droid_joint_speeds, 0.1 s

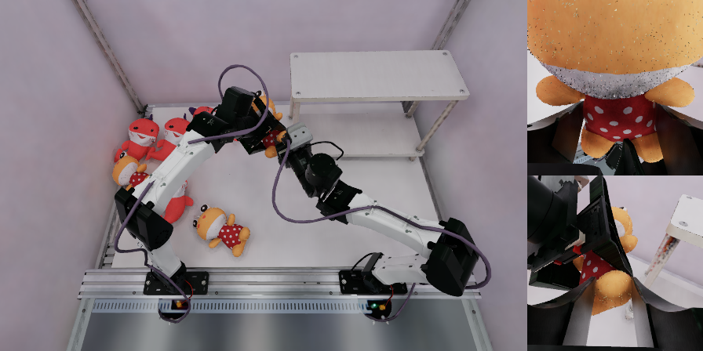R joints 51 72 51 27 26 -12, 328 -35 317, 90 42 8, 40 -90 17, 41. L joints -35 100 105 -47 4 -66, 360 -5 282, 56 -49 -66, 24 -67 70, 78. Camera -170 -1 958, 50 3 -86, 0 -100 -3

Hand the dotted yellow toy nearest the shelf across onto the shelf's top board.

[0.03, 0.01, 0.00, -0.06, 0.03, 0.02, 1.00, 0.01, 0.02, 0.04, -0.01, -0.02, -0.01, 0.58]
